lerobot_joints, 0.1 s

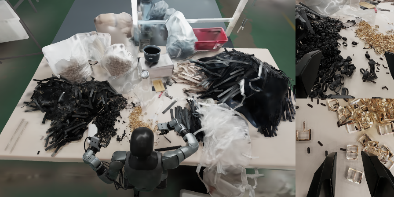R joints -57 -59 53 7 24 1 70, 246 -93 34, -17 63 -76, 97 24 -2, 30. L joints 11 18 78 -42 -23 50 -82, 158 281 150, 90 -34 -27, -35 -94 0, 82. Camera -153 -23 1159, 52 3 -85, 6 -100 1
{"right_j1.pos": -57.2, "right_j2.pos": -58.9, "right_j3.pos": 52.7, "right_j4.pos": 7.2, "right_j5.pos": 24.1, "right_j6.pos": 1.2, "right_j7.pos": 70.1, "right_grip.pos": 37, "left_j1.pos": 11.3, "left_j2.pos": 18.2, "left_j3.pos": 78.1, "left_j4.pos": -42.5, "left_j5.pos": -22.8, "left_j6.pos": 49.5, "left_j7.pos": -81.9, "left_grip.pos": 100}

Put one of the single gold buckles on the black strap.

{"right_j1.pos": -57.2, "right_j2.pos": -58.7, "right_j3.pos": 52.7, "right_j4.pos": 7.6, "right_j5.pos": 24.0, "right_j6.pos": 1.0, "right_j7.pos": 69.8, "right_grip.pos": 38, "left_j1.pos": 11.3, "left_j2.pos": 18.2, "left_j3.pos": 78.1, "left_j4.pos": -42.5, "left_j5.pos": -22.8, "left_j6.pos": 49.5, "left_j7.pos": -81.9, "left_grip.pos": 100}
